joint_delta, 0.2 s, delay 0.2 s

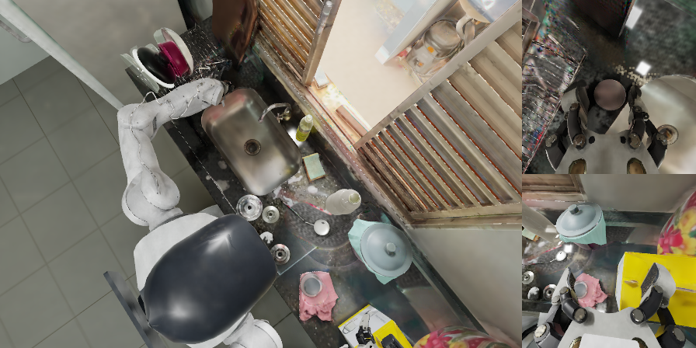R joints -123 -50 163 -136 -11 -6 71, 318 -460 305, 82 7 -56, 8 -100 -1, 120. L joints 56 -23 -41 -70 3 27 -26, 455 637 13, 48 38 -79, 53 -84 -8, 69. Camera 201 4 1222, 11 15 -98, 81 -59 0

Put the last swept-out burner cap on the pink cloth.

L498500501501501499496460
